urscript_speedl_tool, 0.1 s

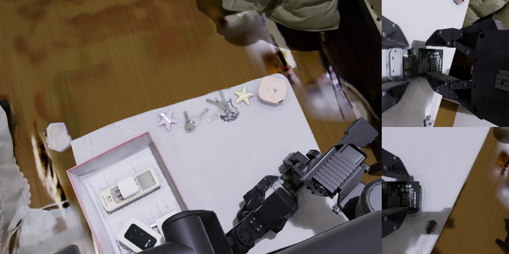R 262 870 156, -1 98 18, 70 13 -70, 48. L 224 887 119, 60 61 53, 66 0 -75, 56. Camera 905, 0 95 30, 100 0 0

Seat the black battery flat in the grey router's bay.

speedl(in_tool([-0.005, 0.009, 0.009, 0.00, 0.00, 0.00]), a=5) # right
rq_move(183) # right
speedl(in_tool([0.000, 0.000, 0.000, 0.00, 0.00, 0.00]), a=5) # left
rq_move(147) # left
